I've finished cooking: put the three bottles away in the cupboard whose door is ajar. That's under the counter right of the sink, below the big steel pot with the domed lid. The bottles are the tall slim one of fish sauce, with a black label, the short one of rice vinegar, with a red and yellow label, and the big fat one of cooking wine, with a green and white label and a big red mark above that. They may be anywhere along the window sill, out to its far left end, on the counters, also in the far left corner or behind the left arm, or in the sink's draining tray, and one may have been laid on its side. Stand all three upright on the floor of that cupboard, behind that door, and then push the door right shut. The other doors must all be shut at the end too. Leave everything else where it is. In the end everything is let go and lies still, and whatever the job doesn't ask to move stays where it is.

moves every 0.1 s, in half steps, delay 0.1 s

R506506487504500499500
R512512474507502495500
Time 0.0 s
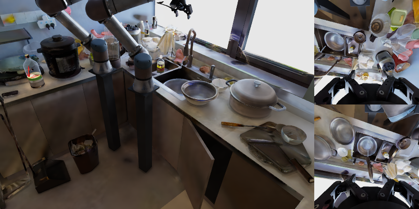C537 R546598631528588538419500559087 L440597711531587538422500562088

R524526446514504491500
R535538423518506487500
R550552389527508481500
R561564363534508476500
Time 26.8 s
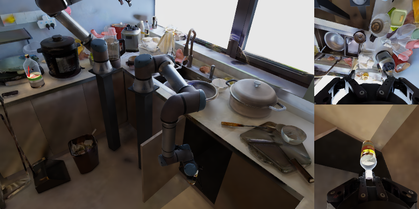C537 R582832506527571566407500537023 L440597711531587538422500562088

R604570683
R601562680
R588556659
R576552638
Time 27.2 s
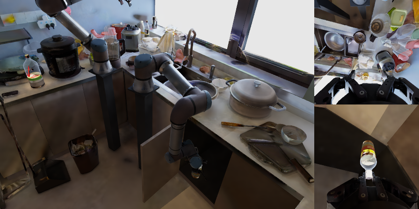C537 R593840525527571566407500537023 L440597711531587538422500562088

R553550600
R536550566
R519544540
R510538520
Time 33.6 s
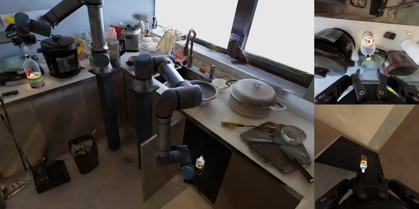C537 R569816485526570566407500537062 L270644602452571552427500432058

L490514485500498500505
L495506491500498500505
L496502495500500500505
L497500499500500500505
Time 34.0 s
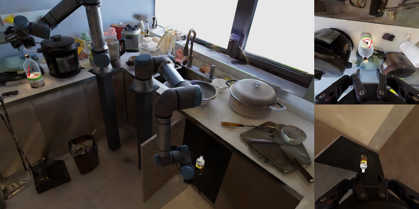C537 R569816485526570566407500537062 L268645600451571551428500431062

hold
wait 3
L501512504
L501522508
L499546520
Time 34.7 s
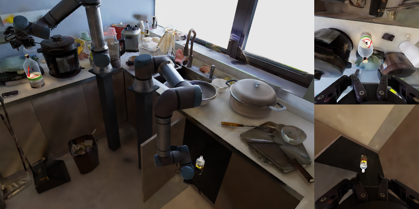C537 R569816485526570566407500537062 L268646600451571551428500431063

L498566529
L495582536
L490590542
L484584542
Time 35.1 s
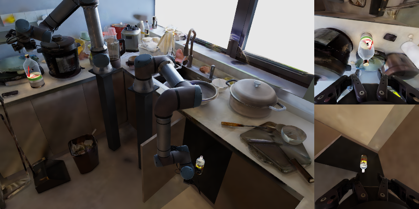C537 R569816485526570566407500537062 L267653604451571551428500431063

L479574540
L478560536
L477548530
L484534521500500500460
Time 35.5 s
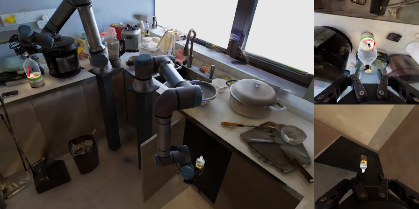C537 R569816485526570566407500537062 L264662609451571551428500431063

L490522514500500500460
L495512508500500500460
L500508504
L501504504500500500464
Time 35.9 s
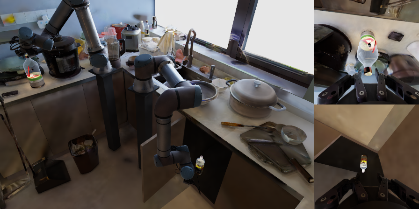C537 R569816485526570566407500537062 L263664610451571551428500431030

L501504502500500500480
L501504502500500500484
L503502501500500500484
L503502501500500500485
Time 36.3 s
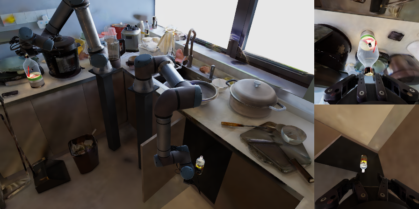C537 R569816485526570566407500537062 L263664610451570551428500431028

hold
hold
hold
hold
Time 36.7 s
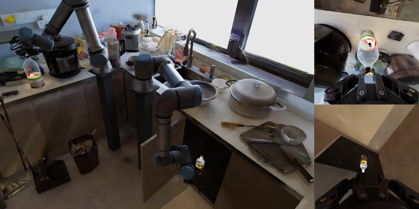C537 R569816485526570566407500537062 L263664610451570551428500431028

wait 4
L502490499
L503480497
L505456496
L504432494
L503400490
L505380490
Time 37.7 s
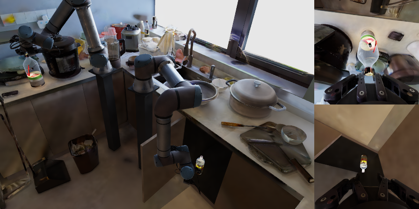C537 R569816485526570566407500537062 L264658610452571551428501431028

L505378490
L505382490
L505400492
L503418492
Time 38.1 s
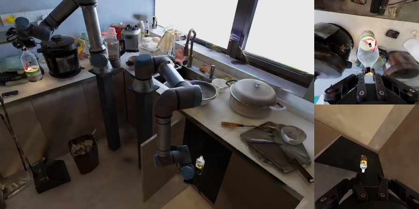C537 R569816485526570566407500537062 L265647609452571551428501431028

L502442495
L500462496
L499476498
L499484498
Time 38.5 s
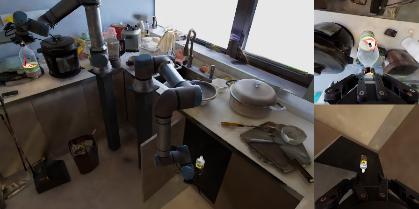C537 R569816485526570566407500537062 L265641608452571551428501431028

L499488498
L499488498
L499490498
L499492498
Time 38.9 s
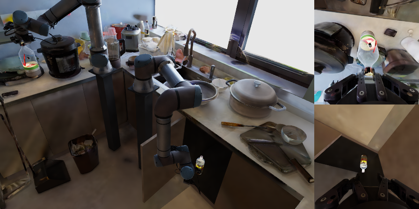C537 R569816485526570566407500537062 L265640608451571551428500431028

hold
hold
hold
hold
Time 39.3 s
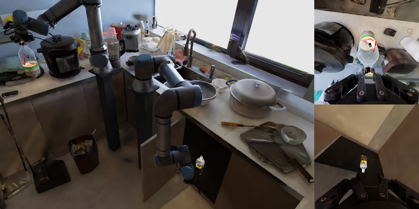C537 R569816485526570566407500537062 L265639608451570551428500431028

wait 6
L501488497
L504472494
L508438488500496500490
L510404481
L516364475500492500490
L519332467500490500490
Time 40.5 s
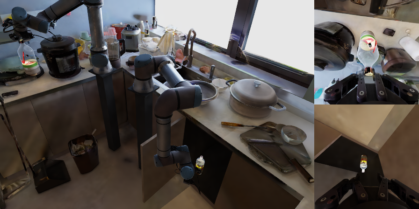C537 R569816485526570566407500537062 L266632607451571551429500430028

L522306464500488500490
L526288462501488502490
L536280476501492502490
L544278492
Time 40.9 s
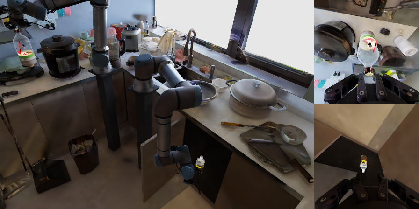C537 R569816485526570566407500537062 L269606602448571548432500427028

L558288529501506502490
L572300565501514502490
L586330606500526500490
L595358642500534500490
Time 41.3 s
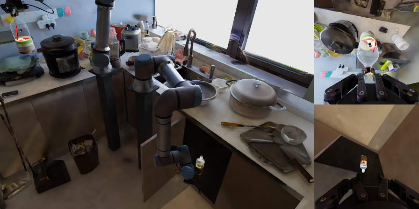C537 R569816485526570566407500537062 L275585606449570550430500429028

L602392667498540501490
L605418685501546502490
L605444696501548502490
L605462702501550502490
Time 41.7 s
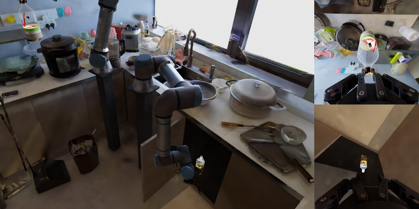C537 R569816485526570566407500537062 L286572626458570558419500441028

L604476706500552500490
L603488709500552500490
L603496709500552500490
L601500710500552500490
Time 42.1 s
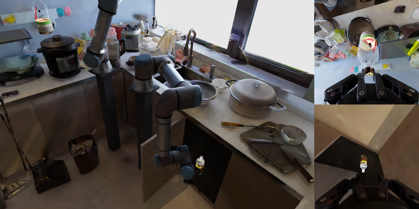C537 R569816485526570566407500537062 L298569651471570565408500460028

L603504707500552500490
L604506706500552500490
L610506704500554500490
L616508702500554500490
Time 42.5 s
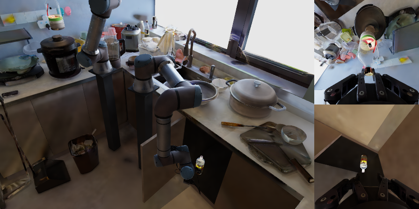C537 R569816485526570566407500537062 L310570676486570570402500481027

L627512693500558500490
L638514687500558500490
L656520672500560500490
L668524659500562500490
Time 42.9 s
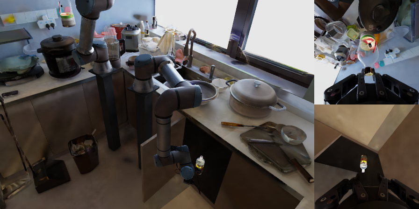C537 R569816485526570566407500537062 L325571700503570571400500505027

L683530638500564500490
L693534619500564500490
L705538593500564500490
L714540572501562502490
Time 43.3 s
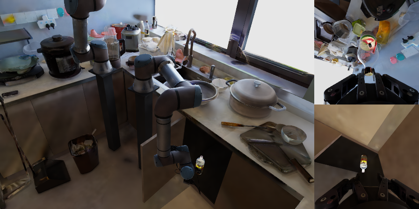C537 R569816485526570566407500537062 L350576718524570567406500534027

L720544549500560500490
L723546530500560500490
L725548506500556500490
L725550489500554500490
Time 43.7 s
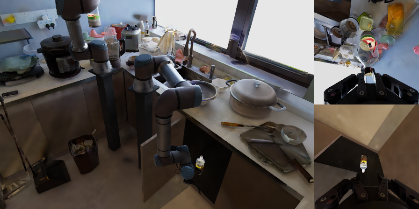C537 R569816485526570566407500537062 L373581723538570560415500553027

L725550472500552500490
L723552462502550499490
L722552454502550499490
L720552448502548499490
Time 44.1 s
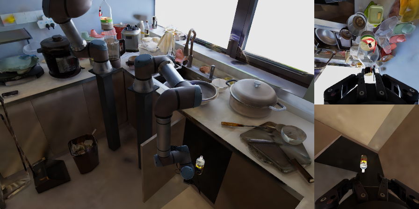C537 R569816485526570566407500537062 L400587720550570551429500570027

L719554446500546500490
L719556444500544500490
L717560447500540500490
L716562448500536500490
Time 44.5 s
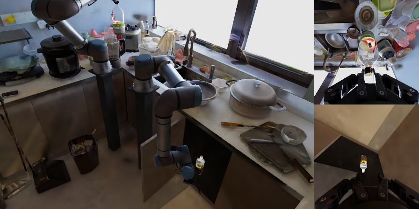C537 R569816485526570566407500537062 L426593714558570540443500582027

L714568450502530499490
L713572453502524499490
L713578457502516499490
L710586462500508500490
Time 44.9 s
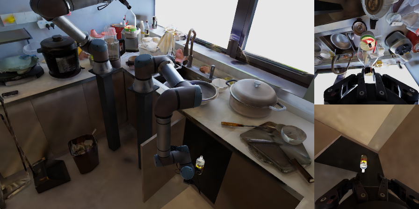C537 R569816485526570566407500537062 L452602709563570533454499589027

L708594468500496500490
L703604472500486500490
L694616482500470500490
L686626489502456499490
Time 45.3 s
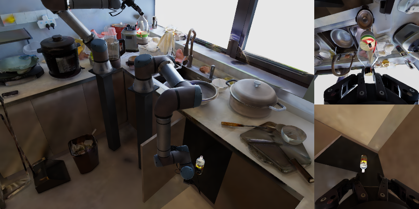C537 R569816485526570566407500537062 L477613705562571534452499588027

L675640499501436497490
L666650509501420497490
L653658514501410497490
L646662517502406499490
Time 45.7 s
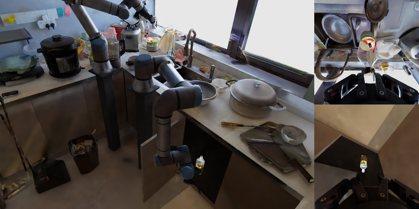C537 R569816485526570566407500537062 L498631706550571549430500571027

L622664516504418499490
L599664513504430499490
L567666508504452499490
L541666506504470499490
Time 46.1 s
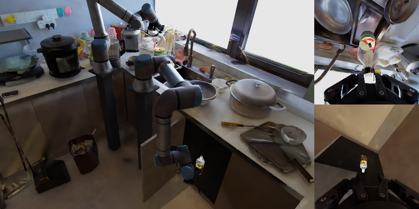C537 R569816485526570566407500537062 L512651708530571563410499544027

L523662504502484499490
L510662503502492499490
L503648501
L500632500
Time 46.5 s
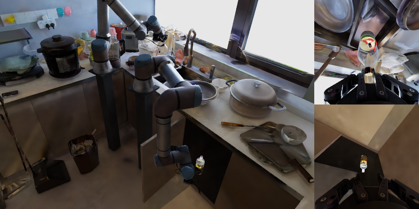C537 R569816485526570566407500537062 L515670709526570566407499538027

L498606501
L498586501
L498564501
L498548501
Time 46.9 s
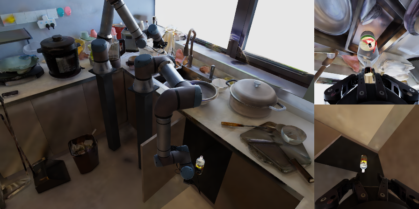C537 R569816485526570566407500537062 L515683708526570566407499538027

L498532501
L498520501
L500510500
L500504500
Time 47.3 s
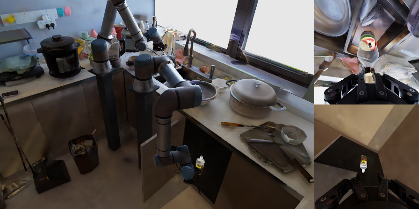C537 R569816485526570566407500537062 L515687708526570566407499538027

hold
hold
hold
hold
L500500500500500500535
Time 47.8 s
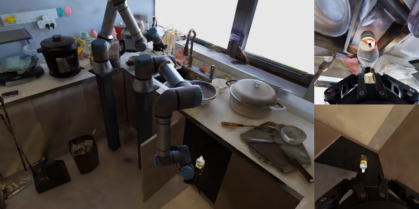C537 R569816485526570566407500537062 L515687708526570566407499537027

L500500500500500500535
L500500500500500500535
L500500500500500500535
L500500500500500500525
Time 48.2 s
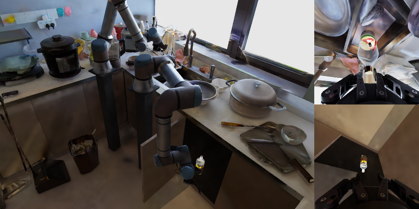C537 R569816485526570566407500537062 L515687709526570566407499537053

L500500500500500500510
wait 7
R496486501 L496490489
R493472503499500503500 L492478479
R486438508497498503500 L480454458498500501500
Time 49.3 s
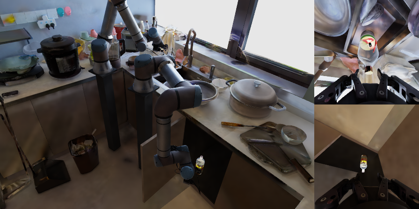C537 R568815486526570566407500537062 L514686707526570566407499537062

R480410510496498506500 L472432442
R472372515495496508500 L447416473480510497500
R467340519493496509500 L424406510462518495500
R460316524492494512500 L409412569448522494500
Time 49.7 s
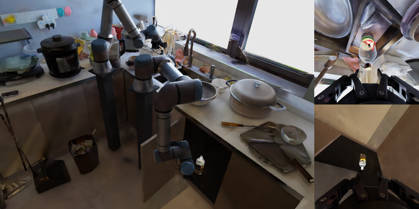C537 R566804487524572565407498535062 L510678703528573563408501539062

R457298527492494512500 L399420618443522492500
R454290530490494512500 L400430654454516492500
R452284531490494512500 L405432678466508489500
R453282535490494512500 L410438695482500492500
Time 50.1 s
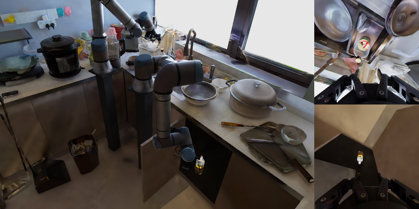C537 R560777490518576563406495533062 L498669720534584542411514545062

R454282537490492512500 L412440703491492493500
R459282544488492513500 L415446710500486496500
R461282549487492511500 L416450712507482497500
R468284557485494512500 L419450715512480498500
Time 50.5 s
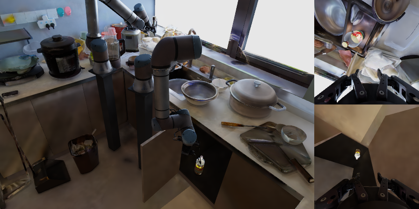C537 R556754494513579560405492531062 L489663742534584541410516541062

R473286564483494511500 L419452715516478498500
R483292579480494510500 L422452716519476499500
R492296591476494509500 L423452718522474500500
R506310611473494508500 L425452719522474500500
